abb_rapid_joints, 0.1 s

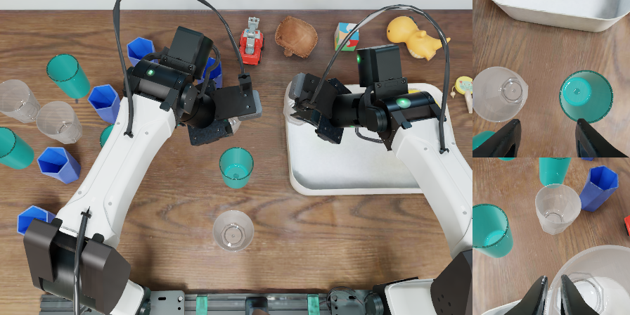R joints 12 91 73 -40 -38 -55, 359 -74 215, 29 67 -68, 95 -28 13, 11. L joints -21 98 91 -66 21 56, 333 65 219, 14 -43 -89, -98 -20 -6, 38. Camera 35 51 906, 32 -1 -95, -1 -100 1
T_ROB_R: MoveAbsJ [11.8,91.4,72.7,-40.0,-37.7,-54.6], vmax, fine, tool0;
T_ROB_R: g_MoveTo 11.2;
T_ROB_L: MoveAbsJ [-21.1,98.1,91.1,-65.6,21.3,56.2], vmax, fine, tool0;
T_ROB_L: g_MoveTo 37.9;

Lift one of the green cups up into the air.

T_ROB_R: MoveAbsJ [7.7,95.9,77.0,-42.4,-35.4,-53.6], vmax, fine, tool0;
T_ROB_R: g_MoveTo 0.0;
T_ROB_L: MoveAbsJ [-20.7,101.1,86.4,-62.8,21.6,58.0], vmax, fine, tool0;
T_ROB_L: g_MoveTo 38.1;
